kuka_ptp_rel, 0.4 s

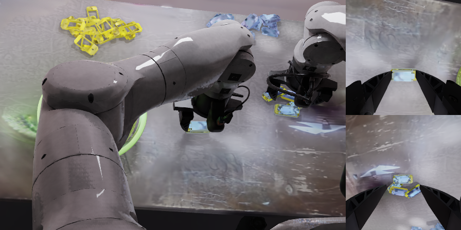R joints 0 -60 -41 -72 -14 -26 52, 480 -229 70, 3 -15 -99, 26 95 -14, 77. L joints 27 -81 1 -62 28 -31 -75, 416 2 37, -7 3 -100, -5 100 4, 60. Camera -4 197 853, 48 -14 -87, -6 -99 13

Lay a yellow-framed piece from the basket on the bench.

R: PTP_REL {A1 -1.56, A2 -2.51, A3 -0.86, A4 0.36, A5 -0.54, A6 2.92, A7 1.87}
R: GRIP(76.1)
L: PTP_REL {A1 0.33, A2 -0.21, A3 0.68, A4 0.98, A5 0.68, A6 -0.77, A7 1.72}
L: GRIP(42.3)
